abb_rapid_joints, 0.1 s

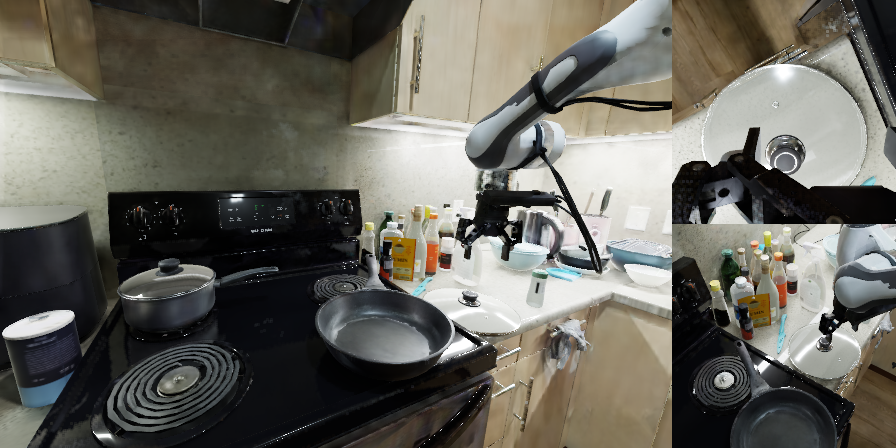R joints -8 16 -7 -108 3 121 11, 591 -152 149, -3 2 -100, 45 89 0, 88. Camera 165 467 365, 89 -42 -20, -42 -91 2
MoveAbsJ [-8.0,15.8,-7.2,-107.5,3.4,121.2,11.1], vmax, fine, tool0;
g_MoveTo 87.6;

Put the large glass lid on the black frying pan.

MoveAbsJ [-9.0,23.1,-7.7,-99.5,4.6,121.2,12.8], vmax, fine, tool0;
